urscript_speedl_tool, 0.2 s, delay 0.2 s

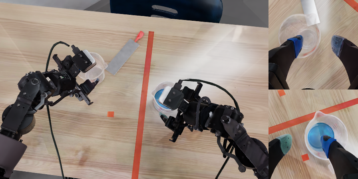R 88 644 159, -53 76 37, 47 -10 88, 46. L -127 641 255, 47 75 47, 61 11 -78, 46. Camera 763, 0 95 31, 100 0 0

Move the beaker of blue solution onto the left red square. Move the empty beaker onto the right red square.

speedl(in_tool([0.002, 0.001, 0.000, 0.00, 0.00, 0.00]), a=5) # right
rq_move(131) # right
speedl(in_tool([-0.001, 0.005, 0.002, 0.00, 0.00, 0.00]), a=5) # left
rq_move(132) # left
